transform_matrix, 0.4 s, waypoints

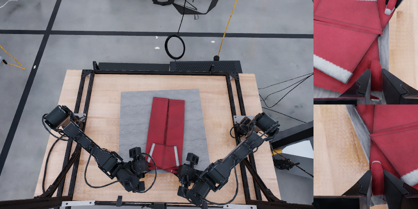R -234 -82 98, 19 67 -72, 95 -30 -3, 12. L -219 52 100, 8 -69 -72, -99 -16 4, 12. Camera -296 7 1038, 40 1 -92, 2 -100 0
right matrix: 0.240 0.952 0.188 -0.234 0.678 -0.304 0.669 -0.082 0.694 -0.033 -0.719 0.098; gripper: 0.012
left matrix: 0.140 -0.987 0.080 -0.219 -0.710 -0.156 -0.686 0.052 0.690 0.039 -0.723 0.100; gripper: 0.012

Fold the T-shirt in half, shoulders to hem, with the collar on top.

right matrix: 0.363 0.932 0.013 -0.213 0.722 -0.290 0.628 -0.082 0.589 -0.218 -0.778 0.171; gripper: 0.000
left matrix: 0.244 -0.966 -0.092 -0.198 -0.783 -0.140 -0.606 0.047 0.572 0.219 -0.790 0.173; gripper: 0.000
